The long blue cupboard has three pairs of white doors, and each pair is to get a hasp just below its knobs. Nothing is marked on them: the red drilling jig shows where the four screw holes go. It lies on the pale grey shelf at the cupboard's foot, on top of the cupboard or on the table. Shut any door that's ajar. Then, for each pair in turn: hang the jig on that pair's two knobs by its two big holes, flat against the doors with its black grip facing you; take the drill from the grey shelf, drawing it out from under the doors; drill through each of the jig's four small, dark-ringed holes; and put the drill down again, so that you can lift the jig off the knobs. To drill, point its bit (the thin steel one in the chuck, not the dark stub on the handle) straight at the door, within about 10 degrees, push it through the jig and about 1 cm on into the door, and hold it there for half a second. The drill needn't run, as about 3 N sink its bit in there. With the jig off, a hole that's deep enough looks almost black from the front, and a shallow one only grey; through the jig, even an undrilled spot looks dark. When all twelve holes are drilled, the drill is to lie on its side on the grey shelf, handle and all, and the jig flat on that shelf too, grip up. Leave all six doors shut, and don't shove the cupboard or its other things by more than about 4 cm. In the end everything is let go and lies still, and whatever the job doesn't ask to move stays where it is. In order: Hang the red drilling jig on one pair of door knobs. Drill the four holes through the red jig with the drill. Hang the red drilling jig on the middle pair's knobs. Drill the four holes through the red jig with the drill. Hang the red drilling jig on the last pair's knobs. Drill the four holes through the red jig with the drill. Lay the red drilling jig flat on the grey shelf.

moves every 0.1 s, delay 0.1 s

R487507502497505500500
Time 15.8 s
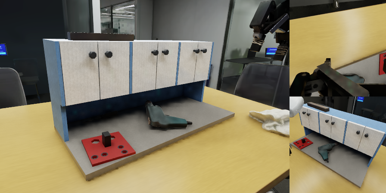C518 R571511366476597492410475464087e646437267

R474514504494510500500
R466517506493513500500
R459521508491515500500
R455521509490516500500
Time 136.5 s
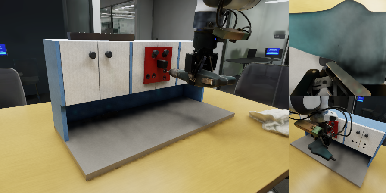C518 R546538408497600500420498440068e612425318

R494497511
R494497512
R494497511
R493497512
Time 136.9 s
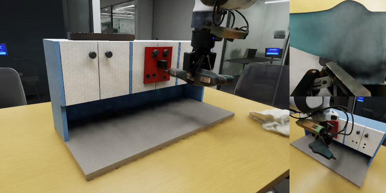C518 R544538410497600499420497440068e611426320

R493496513503500499490
R494496513503500499490
R495496511503500499490
R494497511503501499490
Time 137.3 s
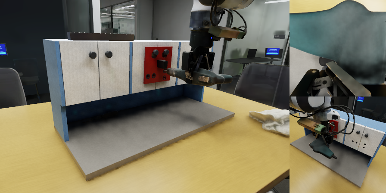C518 R544538411497600499420497439068e611426322

R494497511503501499490
R494497511504501499490
R494498511504501500490
R494498510504501500490
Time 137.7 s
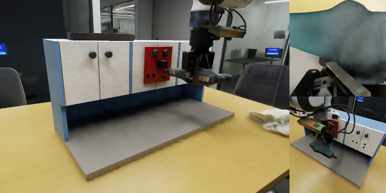C518 R544538411498600498421497439068e611426322

R494498510504501500490
R494498510504501500490
R493498510504501500490
R493498510503502500490
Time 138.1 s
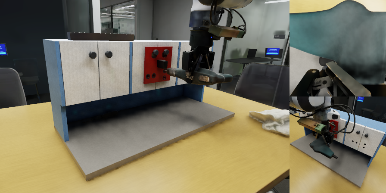C518 R544538411498600499421498439068e611426322

R493498510503502500490
R493498509503502501490
R496500503503502501490
R500503496503502501490
R504503490503502501490
R509502484503502501490
R513502477503502501490
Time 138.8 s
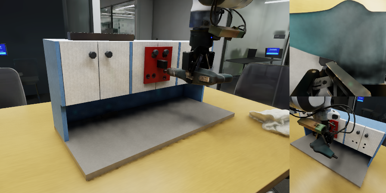C518 R544538411498600499421498439068e611426321

R518500471503502500490
R520499468503502500490
R521498467
R517508474
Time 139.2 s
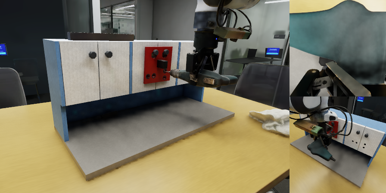C518 R547538407499600500421499439068e612425317

R512517481
R508521487
R503522493
R500519497
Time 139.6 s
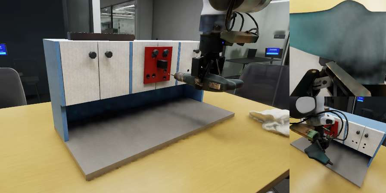C518 R550541403499600501420499440068e614424314

R498517500
R497513501
R497509503
R496505504
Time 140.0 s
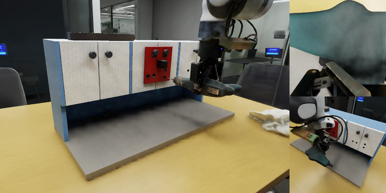C518 R550545404498600501420499440068e613425316

R496503504
R496501505
R496500505
R497501504
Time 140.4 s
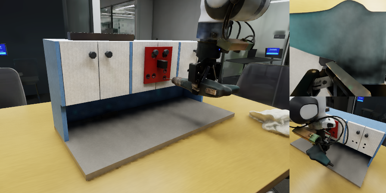C518 R548546405497600501420498440068e612425318

R499502502
R501502500
R502503499
R502502498
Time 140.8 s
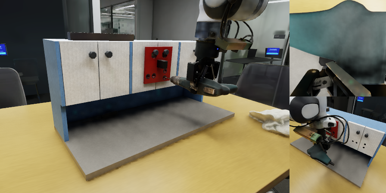C518 R547545406497600501420498439068e612425319

R502502498
R501502498
R501502498
R501502498
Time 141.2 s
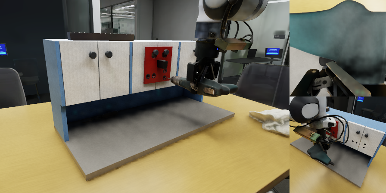C518 R548546406498600502420499440068e612425319

R501502498
R501501498
R501501498
hold
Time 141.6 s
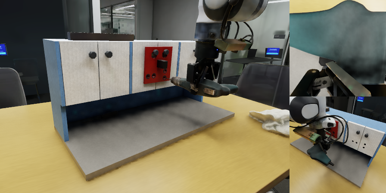C518 R548546406498600502420500440068e612425319

hold
hold
hold
R500498500
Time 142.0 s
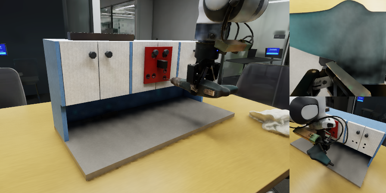C518 R548546406498600502420500440068e612425319

R501498500
R498499504
R495499507
R493498510
R491496513
R490495515
R489496516
R491498513
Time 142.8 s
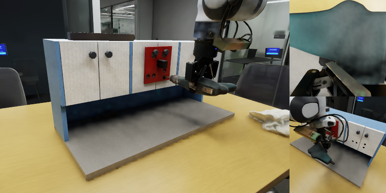C518 R547545408498600504420500440068e612426319

R490498513
R489497515
R489497515
R487498518
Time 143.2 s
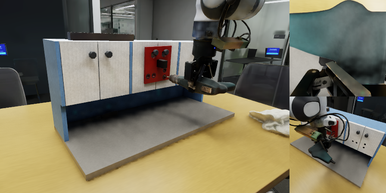C518 R546545408498600503420500440068e611426320

R485497520
R484497521
R484497521
R484497521
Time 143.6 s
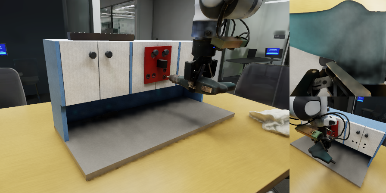C518 R546545408500600502420501440068e611426321

R484497521
R484497521
R484497521
R484497521
R484496521
R484496521
R484496521
R484496521
R488498515
R492499509
R497501503
R501502498
R501502498
R504500494499500501490
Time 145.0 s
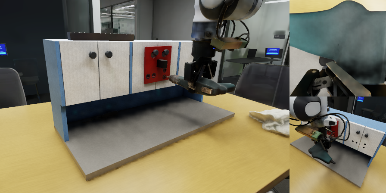C518 R546545408500600502420501440068e611426321

R506498490497500500490
R507497488496500500490
R508497487495500499490
R508496486495500499490
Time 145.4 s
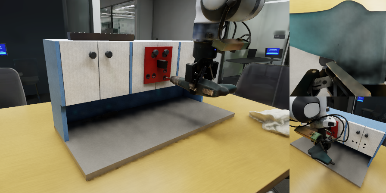C518 R547546407500600502420501440068e611426320

R505497491496500499490
R501497495496500500490
R499498498497500500490
R498499500497500500490
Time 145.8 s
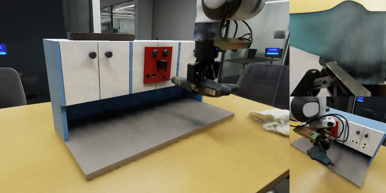C518 R549546406501600500420501440068e611426320

R498499500497500500490
R498499500497500500490
R498499500497500500490
R498499500497500500490
R497499500497500501490
R497500501
R498501501
R499502501
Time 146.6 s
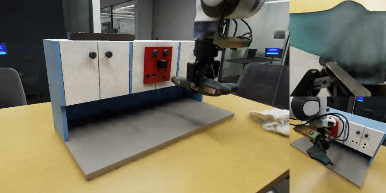C518 R548545405501600499419500441068e611426320

R500502501
hold
hold
hold
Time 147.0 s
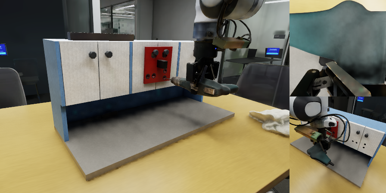C518 R548546406501600497420499440068e611426321

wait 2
R499499501
R498499502
R496500503
R496501504
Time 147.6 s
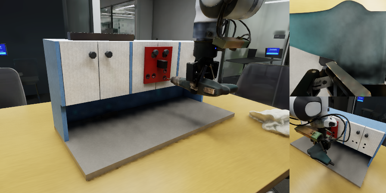C518 R548545406500600498420499440068e611426321

R496502505
R496502506
R497502505
R498502503
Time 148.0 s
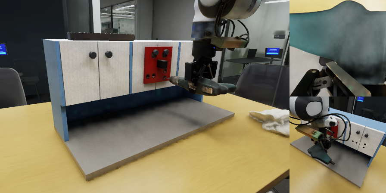C518 R547545407500600498420498440068e611426322

R499502502
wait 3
R499499503
R497498506
R496496508
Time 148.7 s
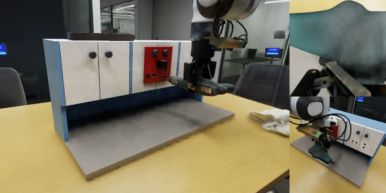C518 R546546408500600497420498440068e610427323

R494496511
R492496513
R491496515
R491496516
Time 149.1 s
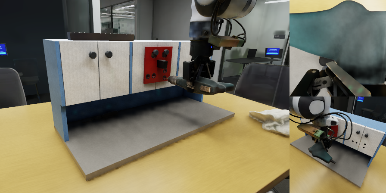C518 R545545408500600496420498440068e610427324

R490495516
R491495515
R492495512
R494496510
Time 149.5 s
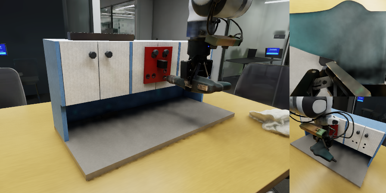C518 R544545410501600495420498439068e609428326

R494496510503501500490
R494496510503501500490
R493497510503501500490
R493497509503501501490
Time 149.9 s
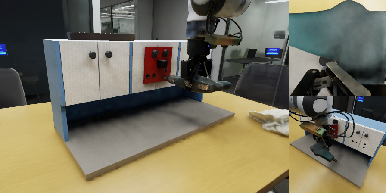C518 R544544411502600495421498439068e609428327

R493497509503501501490
R493497509503501501490
R493497509503501501490
R493497509503501501490
R496500503503501501490
R500503497503501501490
R505503490503501501490
R509502484503501501490
R514502477503501501490
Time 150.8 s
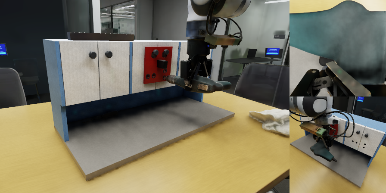C518 R544545411502600495421498439068e609428326

R518500472
R521499469
R522498468
R509496468
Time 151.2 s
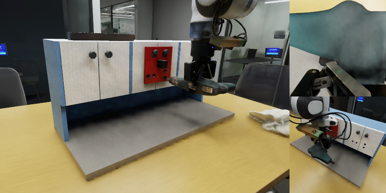C518 R547545406502600496421499439068e610426322

R495494468
R484493470
R480493472
R483495476
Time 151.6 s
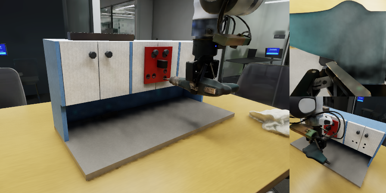C518 R545544399502600497421499438068e612425317

R487497482501503501490
R491498488501503501490
R493498492500503501490
R494498497
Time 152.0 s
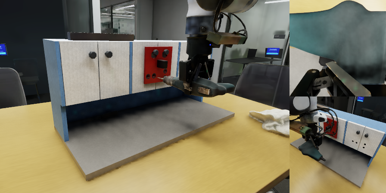C518 R540543395501600497422499438068e611425316

R494499500
R494500502
R495502501
R495502502
